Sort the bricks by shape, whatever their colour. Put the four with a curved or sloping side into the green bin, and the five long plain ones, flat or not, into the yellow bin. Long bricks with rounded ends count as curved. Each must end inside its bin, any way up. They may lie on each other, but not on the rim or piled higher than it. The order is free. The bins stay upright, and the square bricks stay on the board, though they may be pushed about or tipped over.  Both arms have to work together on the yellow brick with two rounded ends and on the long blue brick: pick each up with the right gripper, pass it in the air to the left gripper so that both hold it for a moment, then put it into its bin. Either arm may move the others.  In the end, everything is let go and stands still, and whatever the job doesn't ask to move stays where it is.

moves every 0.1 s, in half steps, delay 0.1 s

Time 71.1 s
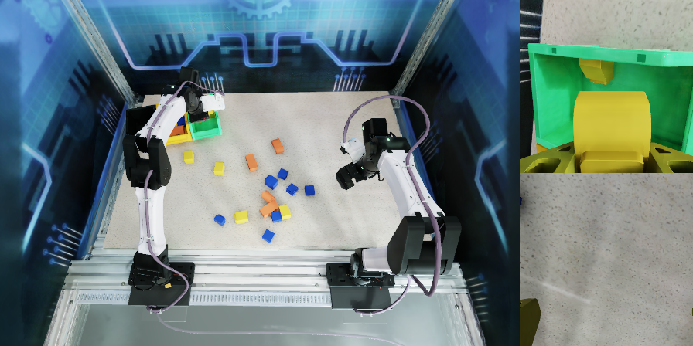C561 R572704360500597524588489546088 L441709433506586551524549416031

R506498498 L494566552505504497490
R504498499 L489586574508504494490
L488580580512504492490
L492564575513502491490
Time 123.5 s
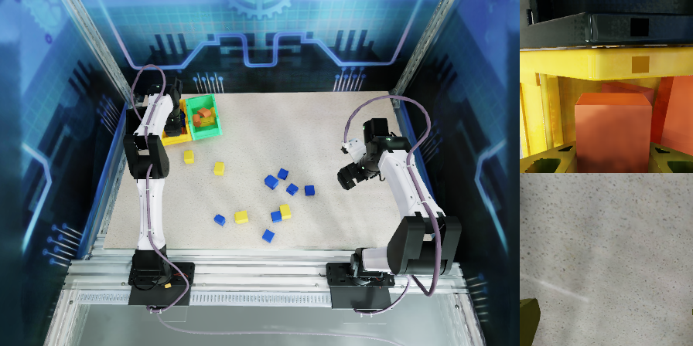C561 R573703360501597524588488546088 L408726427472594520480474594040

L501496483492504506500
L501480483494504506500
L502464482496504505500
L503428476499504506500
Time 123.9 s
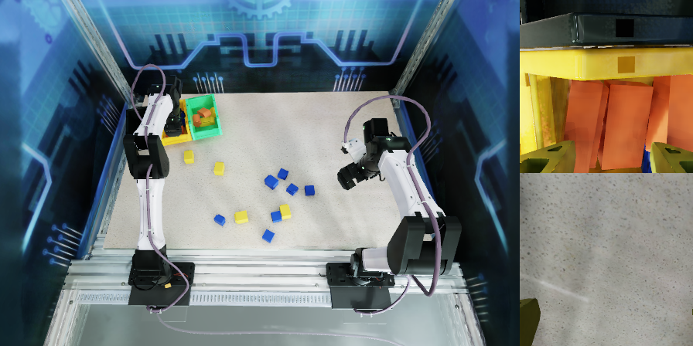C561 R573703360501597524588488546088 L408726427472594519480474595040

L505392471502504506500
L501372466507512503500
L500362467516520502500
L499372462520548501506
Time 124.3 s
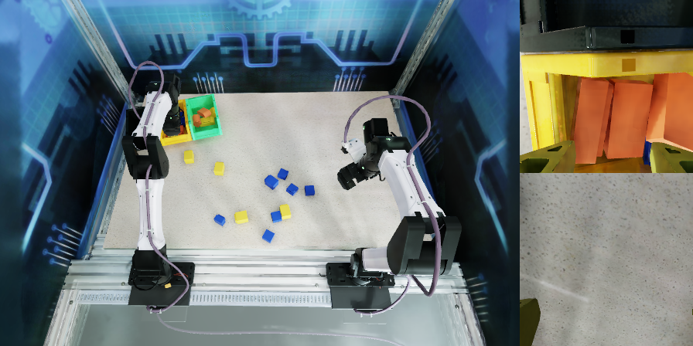C561 R573703360501597524588488546088 L408718423472594519482476595040

L502392467526572502506
L505416482530590506506
L501426497537598509500
L504432507542604516505
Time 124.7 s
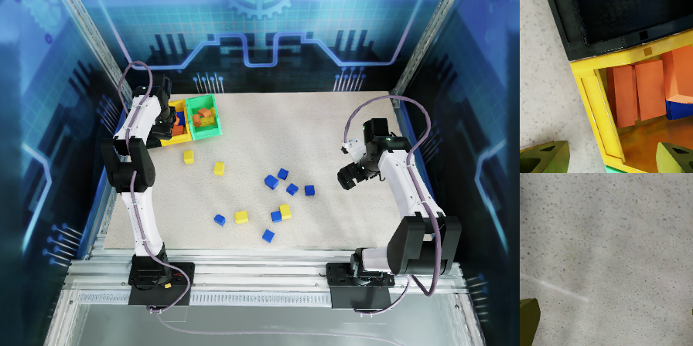C561 R573703360501597524588488546088 L409711413481594530516473595049

L510430508548606521500
L513424508553608530505
L513420508556608535500
L512416511562608543505
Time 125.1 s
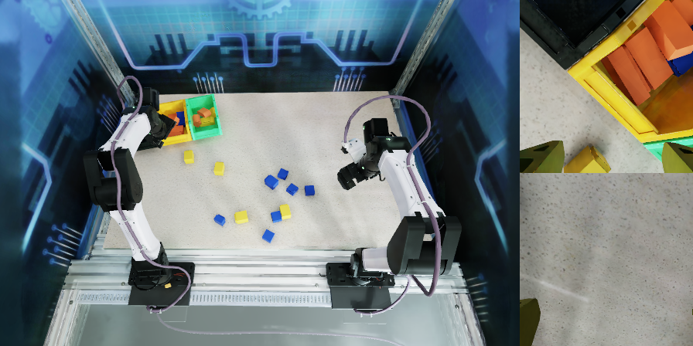C561 R573703360501597524588488546088 L409710407493588547559466573055

L511416509566606550500
L513416506571604556500
L513414506574602561500
L512406504578596566500
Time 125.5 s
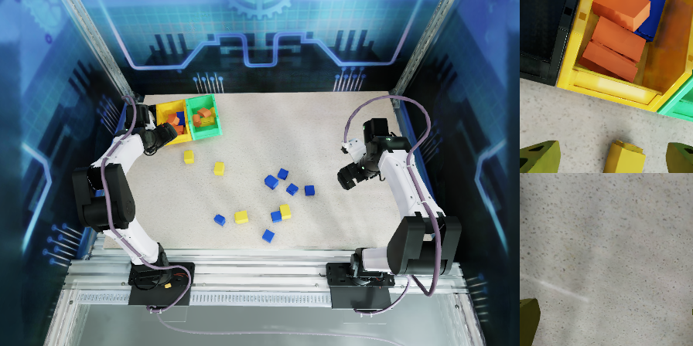C561 R573703360501597524588488546088 L410710402505577564591470530058

L510402501580592570500
L511402502568570556500
L511404505556548542500
L512410514544530526500
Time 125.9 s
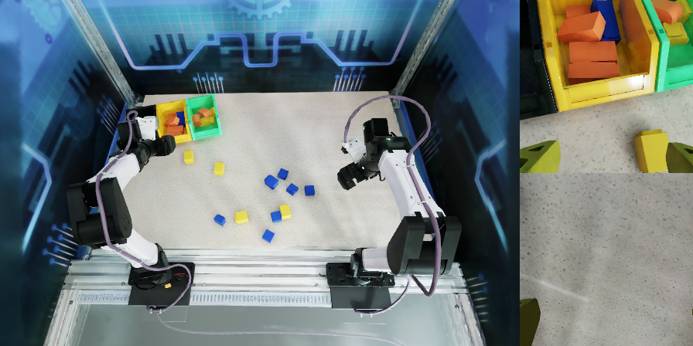C561 R573703360501597524588488546088 L410706399512564576599490492058

L509424513534520516500
L507436510528514510500
L506442508523510506500
L504444507522508504500
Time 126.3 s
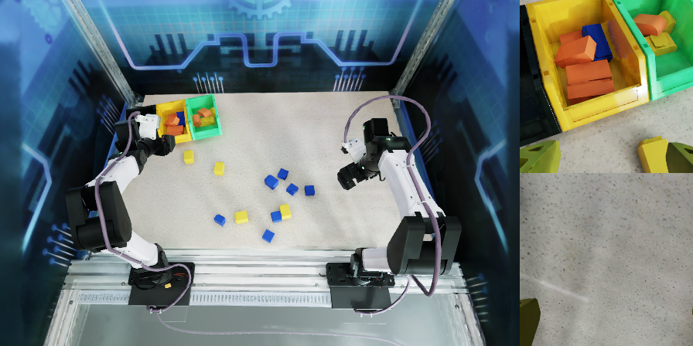C561 R573703360501597524588488546088 L411704400514560579599496486058

L504444507522508504500
L504444507522508504500
L503444505521508503500
L503444505521506503500
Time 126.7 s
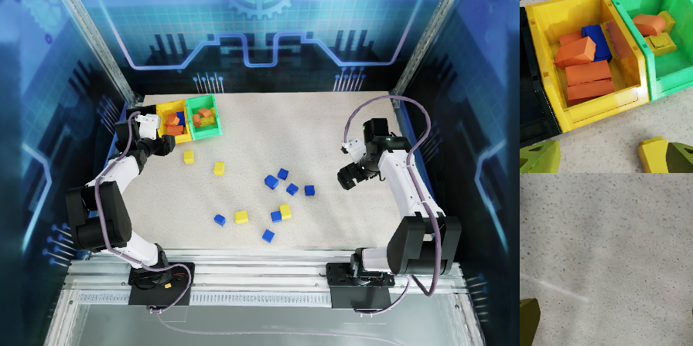C561 R573703360501597524588488546088 L411704400514560579599496485058

L503444505521506503500
L504446507521506503500
L504446507521506503500
L504446507521506503500
L503446505521506503500
L503446505521506503500
L502450506519506504500
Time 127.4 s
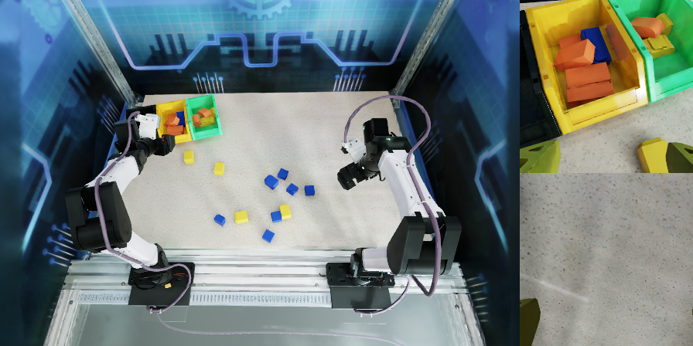C561 R573703360501597524588488546088 L411702401515558580599496485058

L501460504517504503500
L502464503514504503500
L502466503514504503500
L502466503514504503500
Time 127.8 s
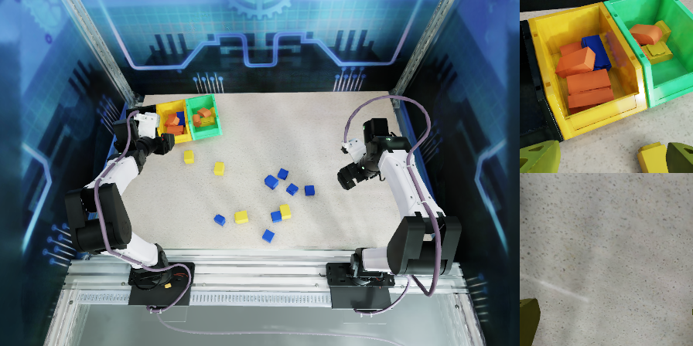C561 R573703360501597524588488546088 L411701401515557581599497484058

L502466503514504503500
L502466503514504503500
L501466502514504503500
L501466502513504501500
L501468502511504502500
L501474502510504501500
L502476503510504501500
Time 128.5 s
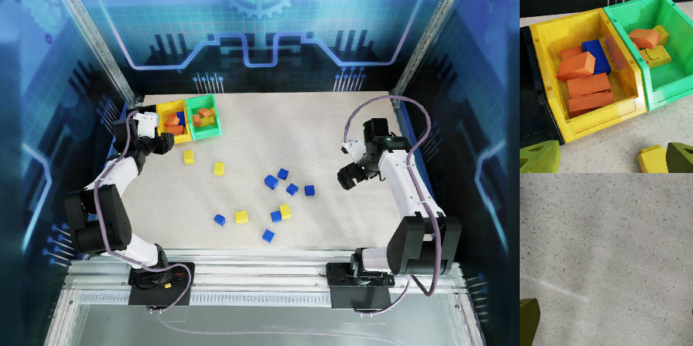C561 R573703360501597524588488546088 L411700401515556582599498483058

L501476502508502502500
L501476502508502502500
L501476502508502502500
L501478502508502502500
L501476502508502502500
L501476502508502502500
L501476502508502502500
L501476502508502502500
L501478502508502502500
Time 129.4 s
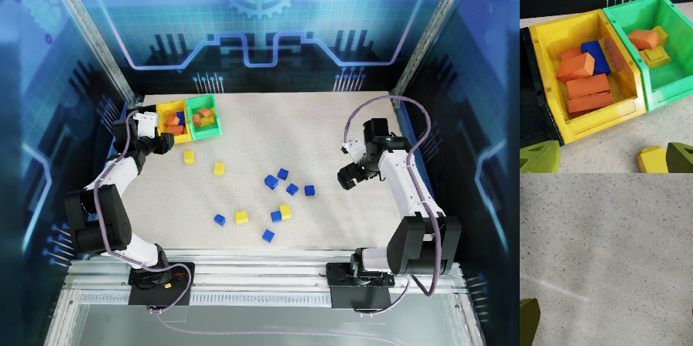C561 R573703360501597524588488546088 L411699401515555582599498483058

L501480502508502502500
L501486502506502501500
L501492502
L500494500
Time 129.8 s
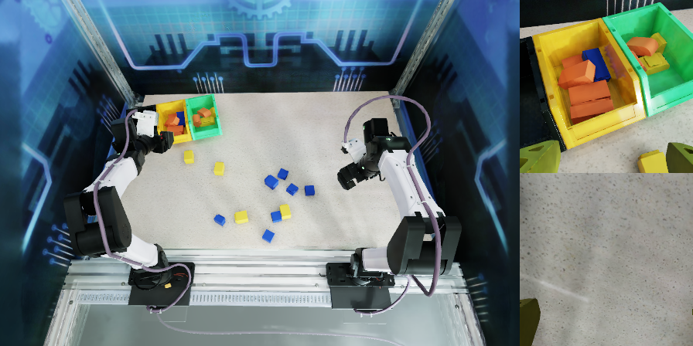C561 R573703360501597524588488546088 L411697401515554583598499483058

done
